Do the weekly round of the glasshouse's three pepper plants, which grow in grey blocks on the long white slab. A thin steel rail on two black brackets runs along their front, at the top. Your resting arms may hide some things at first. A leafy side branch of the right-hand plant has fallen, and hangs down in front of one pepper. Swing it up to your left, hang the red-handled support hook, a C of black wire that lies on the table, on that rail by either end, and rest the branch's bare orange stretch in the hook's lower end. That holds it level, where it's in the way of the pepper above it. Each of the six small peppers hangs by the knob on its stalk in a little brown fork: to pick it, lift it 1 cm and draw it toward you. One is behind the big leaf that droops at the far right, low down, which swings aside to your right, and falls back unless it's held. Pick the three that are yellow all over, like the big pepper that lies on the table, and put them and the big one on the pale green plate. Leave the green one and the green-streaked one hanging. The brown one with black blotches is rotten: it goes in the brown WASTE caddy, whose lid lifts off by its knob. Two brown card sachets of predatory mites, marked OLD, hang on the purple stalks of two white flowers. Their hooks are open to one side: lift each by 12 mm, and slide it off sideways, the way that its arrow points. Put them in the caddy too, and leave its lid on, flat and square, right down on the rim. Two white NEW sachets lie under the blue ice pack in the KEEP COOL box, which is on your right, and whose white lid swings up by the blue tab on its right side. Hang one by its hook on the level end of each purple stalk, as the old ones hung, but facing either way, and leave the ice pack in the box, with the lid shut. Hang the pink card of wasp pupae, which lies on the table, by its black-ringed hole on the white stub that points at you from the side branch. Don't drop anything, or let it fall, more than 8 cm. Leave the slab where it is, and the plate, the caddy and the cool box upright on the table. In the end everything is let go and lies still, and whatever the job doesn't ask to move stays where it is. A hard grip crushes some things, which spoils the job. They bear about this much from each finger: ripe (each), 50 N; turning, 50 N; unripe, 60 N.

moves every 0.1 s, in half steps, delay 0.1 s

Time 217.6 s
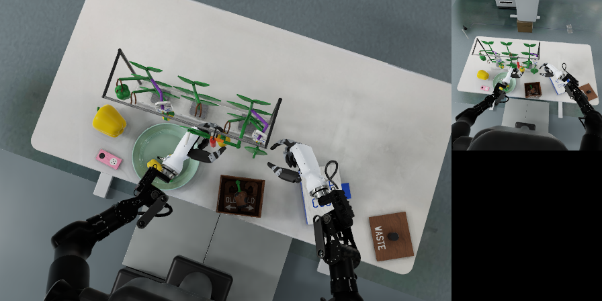C582 R532856293405524522523500597036e574818192 L500856305600500505495500600038e406830236

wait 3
L506502492507508508490e497494510
L513510481526528527490e487474536
L506524479546548548490e478448565
L475542494558556565490e472426579
L436552518557552569490e471416575
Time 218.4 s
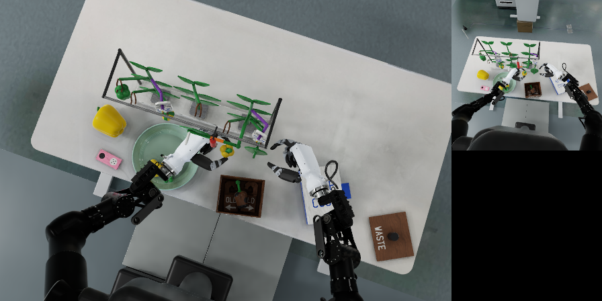C582 R532856293405524522523500597036e574818192 L502862297594527481525481595038e403824243

L414546538547542562490e474422560
L427524540529524543490e481444536
L467500526514506516490e491474516
L493496511
